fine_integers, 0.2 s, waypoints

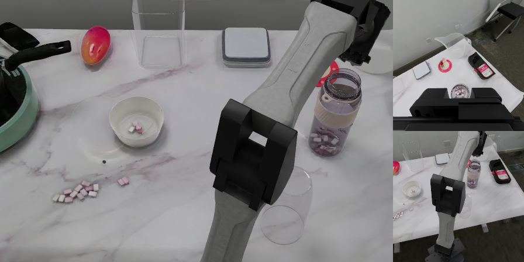R 290 -369 261, 41 -53 -74, -80 -61 -1, 12. Camera -285 103 941, 59 -19 -79, -31 -95 0
28986,-36895,26076,23962,-11930,9268,1204

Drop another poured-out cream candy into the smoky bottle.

29528,-37581,22692,24439,-12009,8585,0
